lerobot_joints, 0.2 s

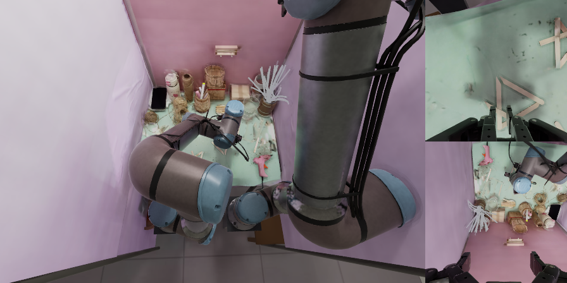R joints -73 -79 -46 -118 82 16, 384 -233 724, 48 0 -88, 1 100 1, 88. L joints -112 -98 -125 -47 90 -1, 363 -116 60, 0 0 -100, 34 94 0, 18. Camera -91 3 999, 44 -4 -90, -3 -100 2
{"right_j1.pos": -73.2, "right_j2.pos": -78.6, "right_j3.pos": -46.3, "right_j4.pos": -117.8, "right_j5.pos": 82.4, "right_j6.pos": 16.4, "right_grip.pos": 100, "left_j1.pos": -111.6, "left_j2.pos": -97.9, "left_j3.pos": -125.4, "left_j4.pos": -47.2, "left_j5.pos": 90.2, "left_j6.pos": -1.2, "left_grip.pos": 21}

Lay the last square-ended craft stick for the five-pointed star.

{"right_j1.pos": -73.2, "right_j2.pos": -78.6, "right_j3.pos": -46.3, "right_j4.pos": -117.8, "right_j5.pos": 82.4, "right_j6.pos": 16.4, "right_grip.pos": 100, "left_j1.pos": -121.4, "left_j2.pos": -108.7, "left_j3.pos": -110.9, "left_j4.pos": -50.8, "left_j5.pos": 90.2, "left_j6.pos": -9.8, "left_grip.pos": 20}
